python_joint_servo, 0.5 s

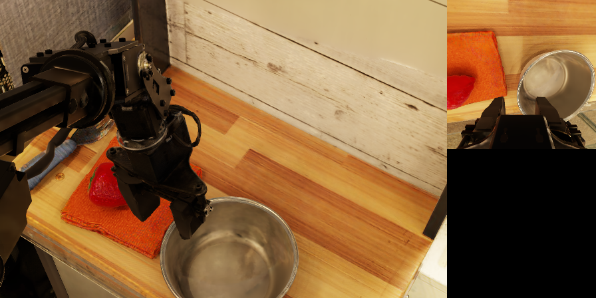R joints 17 10 29 -13 59 26, 265 46 70, -4 -21 -98, -3 -98 22, 36. Camera 23 -159 607, 49 30 -82, 53 -85 0
arm.servo_j([0.301, 0.166, 0.514, -0.233, 1.026, 0.447])
arm.gripper.move(0.036)

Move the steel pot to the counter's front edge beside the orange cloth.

arm.servo_j([0.326, 0.094, 0.451, -0.214, 1.133, 0.430])
